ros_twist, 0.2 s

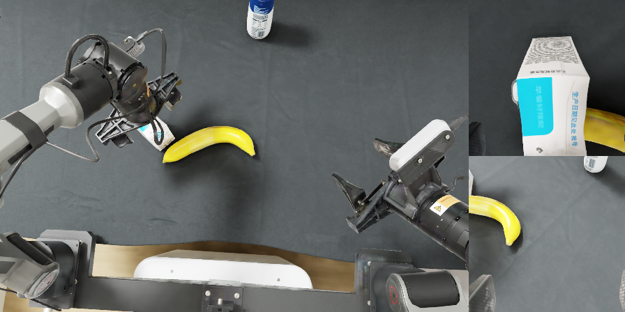R 184 -191 235, 54 52 -66, 69 -73 -1, 73. L 260 158 118, -2 1 -100, 72 -70 -2, 86. Camera 69 -13 851, 18 1 -98, 7 -100 0

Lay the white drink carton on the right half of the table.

right_twist: {linear: {x: 0.000, y: 0.000, z: 0.000}, angular: {x: 0.00, y: 0.00, z: 0.00}}
right_gripper: {position: 0.073}
left_twist: {linear: {x: 0.000, y: 0.001, z: -0.052}, angular: {x: 0.00, y: 0.00, z: 0.00}}
left_gripper: {position: 0.076}
